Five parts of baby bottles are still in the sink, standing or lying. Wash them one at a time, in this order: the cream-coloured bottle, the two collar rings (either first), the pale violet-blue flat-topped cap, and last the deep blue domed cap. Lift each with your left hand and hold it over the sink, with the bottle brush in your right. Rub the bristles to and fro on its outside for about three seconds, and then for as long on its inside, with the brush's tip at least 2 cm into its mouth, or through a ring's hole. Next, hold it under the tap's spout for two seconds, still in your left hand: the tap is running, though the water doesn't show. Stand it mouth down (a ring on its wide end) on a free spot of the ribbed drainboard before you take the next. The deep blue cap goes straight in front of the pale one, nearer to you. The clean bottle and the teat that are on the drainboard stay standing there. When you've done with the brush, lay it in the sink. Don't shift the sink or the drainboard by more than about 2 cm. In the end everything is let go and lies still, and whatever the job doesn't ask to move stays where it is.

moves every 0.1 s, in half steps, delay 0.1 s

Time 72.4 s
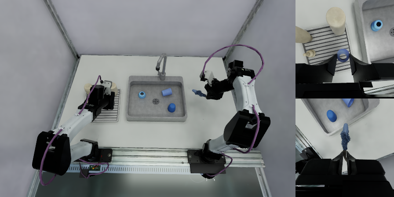C560 R585686365452584525548501588011 L448713367514571569598499481043

L484566464483500507490
L490542475491500504490
L493522483
L493518483
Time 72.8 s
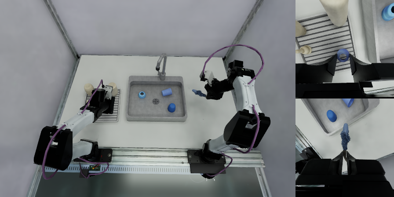C560 R585686365452584525548501588011 L447719365513574566598501481043

L492522479494498501490
L492522477492498501490
L494520479494498501490
L496510489
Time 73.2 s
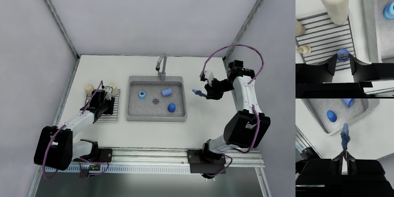C560 R585686365452584525548501588011 L446720364512575565598501481043

L497504494
hold
hold
L500504500496500501490
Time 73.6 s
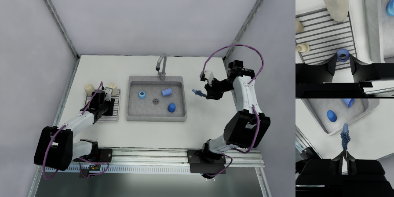C560 R585686365452584525548501588011 L446721363512576564598501481043

L500512500492500501490
L500516500490500502490
L500518500490500502490
L501510504494500501523
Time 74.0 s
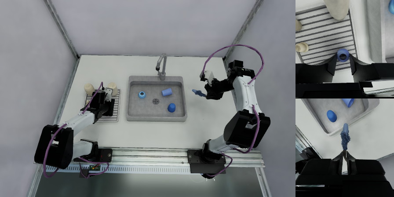C560 R585686365452584525548501588011 L446724362511578562598501481043

L501500508496500501523
L501496508498500500522
L502496510
L502494510
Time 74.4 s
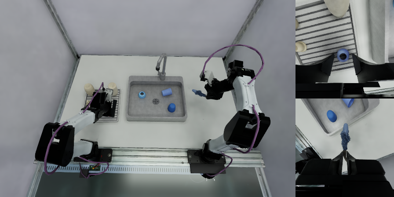C560 R585686365452584525548501588011 L445724362511579561598501481064

L504494509
L504494509
L501494506
hold
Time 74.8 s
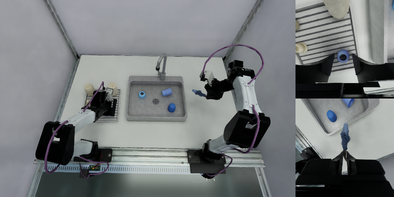C560 R585686365452584525548501588011 L446724363511579561598501481064

hold
hold
hold
hold
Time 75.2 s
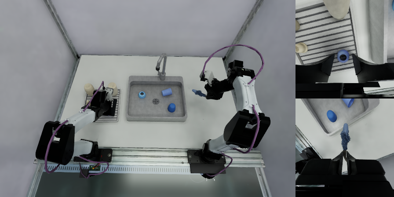C560 R585686365452584525548501588011 L446724363511579560598501481064

hold
L497488484494498501500
L492478467488498502500
L496448478494492501500
L499426494502488500500
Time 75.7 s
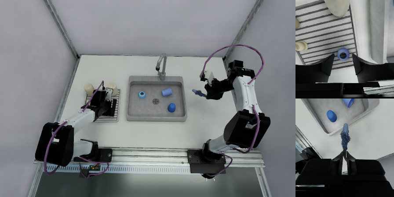C560 R585686365452584525548501588011 L445721361510581558598501482064

L530420521506488499510
L559426534506492497510
L600440549502502498507
L620452560500506498500
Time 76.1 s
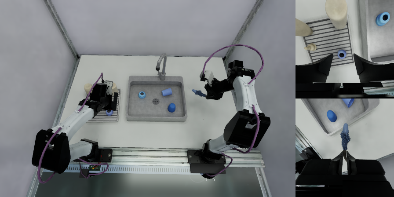C560 R585686365452584525548501588011 L452707367510577563599501484074

L634468568498516498500
L640478571498524500500
L642496570496534503500
L645512572496542503500
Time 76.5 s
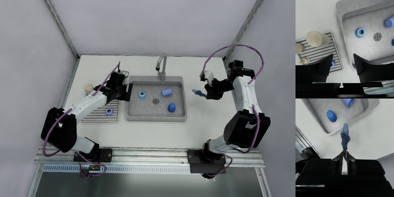C560 R585686365452584525548501588011 L471702378516577562597500474074

L629538565495544505500
L615556555493544505500
L581560534492536503500
L558556520494526501500
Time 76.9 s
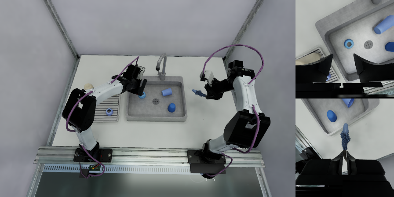C560 R585686365452584525548501588011 L488708390523580555591503458074

L537530504500518498500
L529508501504514497500
L527494501505510495500
L527494501505510495500
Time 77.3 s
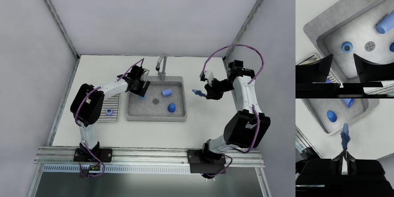C560 R585686365452584525548501588011 L491714391524583551588503453074

L526494499503510495500
L526494499503508495500
L522496498503508495500
L514498500501504496500
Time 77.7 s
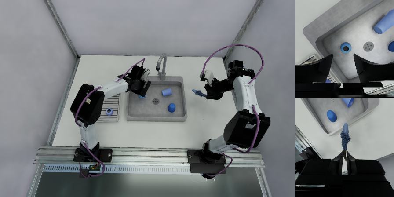C560 R585686365452584525548501588011 L494714391527582551587503450074

L506502499
hold
L498504498
L496504499
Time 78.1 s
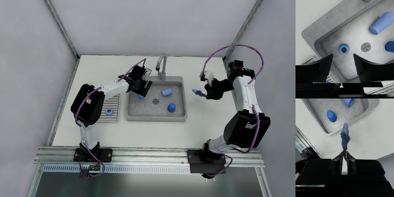C560 R585686365452584525548501588011 L495714392529581551586502449074

L496504499
L496504499
L496504499
L496504499
L498504498
L498502498
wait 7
L507514507502500500500
L513528516506500497500
L515546518504500499500
L514554520
L508550513500500500500
L505542507
